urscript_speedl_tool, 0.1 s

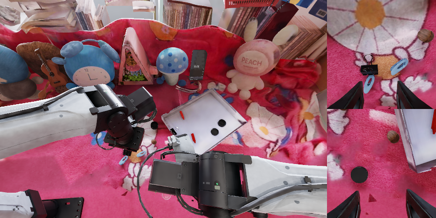R 75 466 58, -5 96 26, 95 -3 30, 55. L -96 477 137, 3 100 -2, 97 -3 -23, 41. Camera 547, 3 86 50, 100 -4 0

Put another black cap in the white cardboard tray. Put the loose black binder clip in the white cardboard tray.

speedl(in_tool([-0.020, -0.049, 0.061, 0.08, 0.05, -0.06]), a=5) # right
rq_move(109) # right
speedl(in_tool([0.008, 0.001, 0.010, -0.03, -0.03, -0.01]), a=5) # left
rq_move(148) # left
